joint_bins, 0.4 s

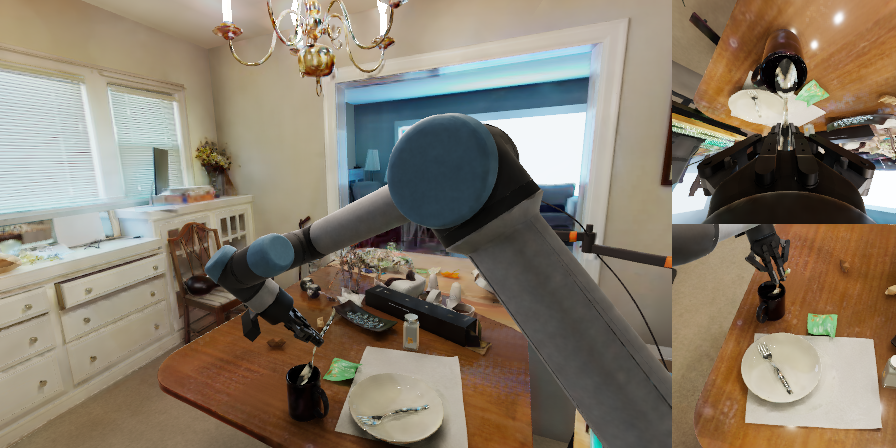R joints -179 -51 77 -89 -124 -48, 616 7 184, -37 -56 -74, 84 -55 0, 14. Camera 133 529 595, 61 -77 -19, -79 -61 -3

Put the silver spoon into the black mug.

129 138 132 115 128 129 1
